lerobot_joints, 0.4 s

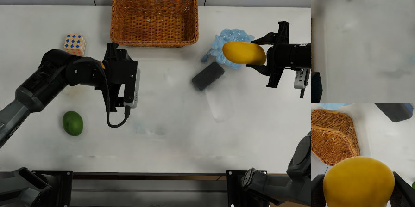R joints -23 89 -64 47 68 50, 342 -289 227, 39 55 -74, -91 16 -37, 55. L joints -34 85 -67 -21 52 67, 262 47 238, 20 -47 -86, -97 2 -23, 88. Camera -10 -21 948, 29 0 -96, 0 -100 0
{"right_j1.pos": -22.7, "right_j2.pos": 88.6, "right_j3.pos": -64.3, "right_j4.pos": 46.6, "right_j5.pos": 68.4, "right_j6.pos": 49.9, "right_grip.pos": 56, "left_j1.pos": -34.0, "left_j2.pos": 85.2, "left_j3.pos": -66.7, "left_j4.pos": -20.5, "left_j5.pos": 52.3, "left_j6.pos": 67.3, "left_grip.pos": 88}

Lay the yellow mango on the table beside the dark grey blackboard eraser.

{"right_j1.pos": -30.2, "right_j2.pos": 97.1, "right_j3.pos": -60.4, "right_j4.pos": 48.7, "right_j5.pos": 67.1, "right_j6.pos": 37.9, "right_grip.pos": 48, "left_j1.pos": -34.0, "left_j2.pos": 85.2, "left_j3.pos": -66.7, "left_j4.pos": -20.5, "left_j5.pos": 52.3, "left_j6.pos": 67.3, "left_grip.pos": 88}
